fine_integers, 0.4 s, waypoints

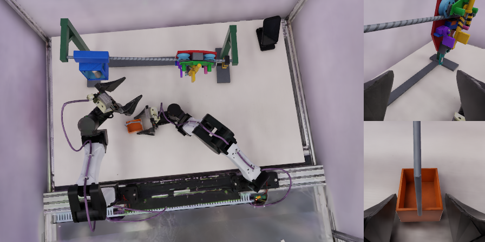R 299 181 24, -12 99 -2, 99 12 0, 69. L 381 164 316, 59 -77 22, -79 -61 1, 85. Camera 40 21 1391, 19 -3 -98, -10 -99 1
29858,18116,2437,-11348,-12736,-11149,6858,38074,16361,31643,14513,-7095,18174,8517

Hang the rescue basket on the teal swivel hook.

29858,18116,2437,-11289,-12708,-11167,1582,38031,16351,31628,14416,-7258,18106,8588
